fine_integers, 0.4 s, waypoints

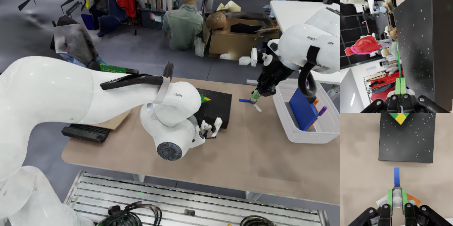R 534 -191 215, 0 34 -94, 100 -1 0, 19. L 489 38 166, 91 -15 -38, -38 6 -92, 3. Camera -113 37 798, 64 11 -76, 17 -99 0
53418,-19113,21544,-20365,-20246,-3623,1872,48915,3791,16625,-13876,16348,-10874,283

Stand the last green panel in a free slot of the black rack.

53394,-19128,21567,-20342,-20257,-3611,17,52440,16925,17922,-14960,16699,-8315,0
